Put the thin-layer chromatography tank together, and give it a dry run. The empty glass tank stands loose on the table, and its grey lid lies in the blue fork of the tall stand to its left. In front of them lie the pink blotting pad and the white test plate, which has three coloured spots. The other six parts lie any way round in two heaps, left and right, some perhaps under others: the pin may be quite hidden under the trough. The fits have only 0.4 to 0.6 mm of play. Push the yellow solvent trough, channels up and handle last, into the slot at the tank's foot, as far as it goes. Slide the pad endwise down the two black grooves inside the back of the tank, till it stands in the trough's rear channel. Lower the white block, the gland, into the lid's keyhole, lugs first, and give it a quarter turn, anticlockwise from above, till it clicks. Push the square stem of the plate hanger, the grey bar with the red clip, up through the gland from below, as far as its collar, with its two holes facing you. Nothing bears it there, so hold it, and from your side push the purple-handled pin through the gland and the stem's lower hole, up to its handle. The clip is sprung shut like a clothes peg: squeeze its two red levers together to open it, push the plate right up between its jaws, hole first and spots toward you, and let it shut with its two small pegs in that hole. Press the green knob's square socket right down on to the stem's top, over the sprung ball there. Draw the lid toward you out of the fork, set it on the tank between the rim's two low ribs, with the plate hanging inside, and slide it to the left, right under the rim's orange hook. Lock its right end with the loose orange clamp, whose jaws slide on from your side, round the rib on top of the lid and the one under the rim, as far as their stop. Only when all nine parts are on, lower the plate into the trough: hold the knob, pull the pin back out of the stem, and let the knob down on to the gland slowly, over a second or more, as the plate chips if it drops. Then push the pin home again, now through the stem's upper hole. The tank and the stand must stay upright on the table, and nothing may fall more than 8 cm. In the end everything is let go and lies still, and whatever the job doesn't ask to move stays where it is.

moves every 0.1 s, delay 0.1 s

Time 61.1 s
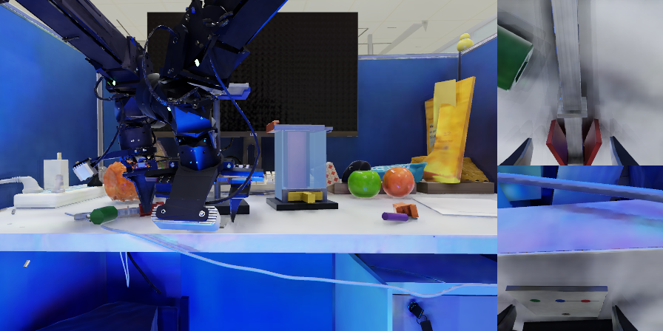C502 R486525364504586551401498511064 L453525381511599504459501591051

R500507500 L499498501
R500506499498499500477 L499497501501500501460
R499506499498499501477 L499497501501500501460
R500507498498499500487 L499497501501500500473
R500506498498499500491 L499498501500500500491
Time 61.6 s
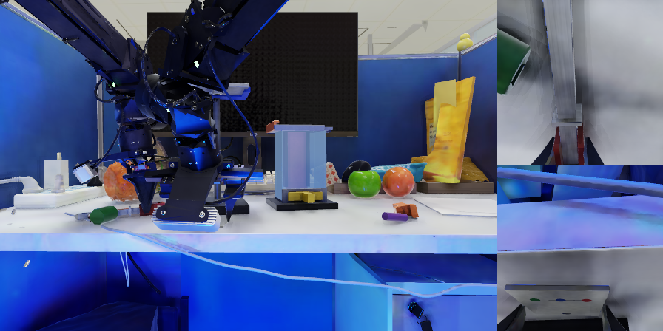C502 R485525365504585552401499511051 L453526381511599504459501591017

R499506498498499501491 L499498500500500500492
R500506498498500501491 L499499500500500500492
R500506498 L500500499
R500506497
R500505497
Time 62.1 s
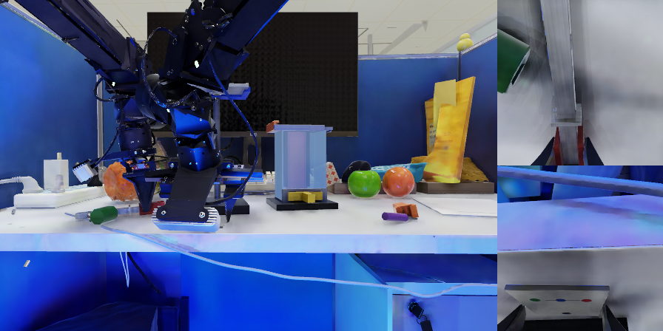C502 R485525365504585552401499510051 L453525381511599504459501591017

R500501497 L500495500
R500496497 L500491500
R500488497 L500485500
R500480497 L500482499
R501482499 L500488499
R501485502 L500495499
